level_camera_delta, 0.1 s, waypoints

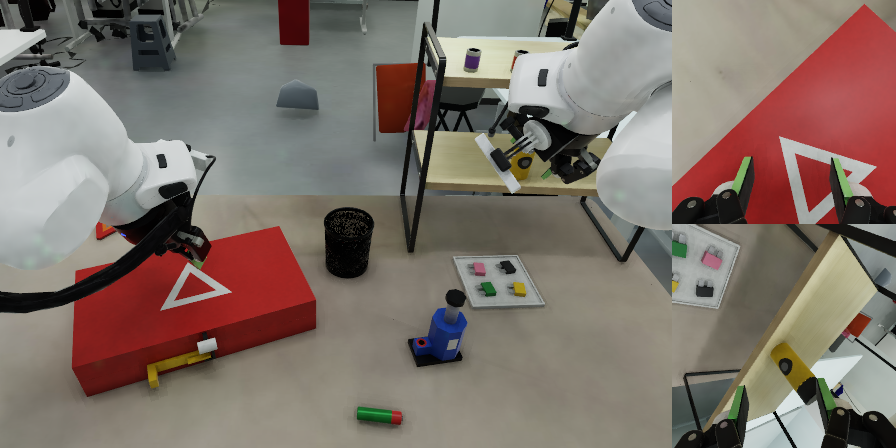R 307 338 617, 8 76 65, -59 -49 64, 66. L -220 475 523, 12 91 39, 93 3 -36, 63. Camera 582, 2 61 79, 100 -3 0

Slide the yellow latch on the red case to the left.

R502499500503486488500 L498503472490485500461
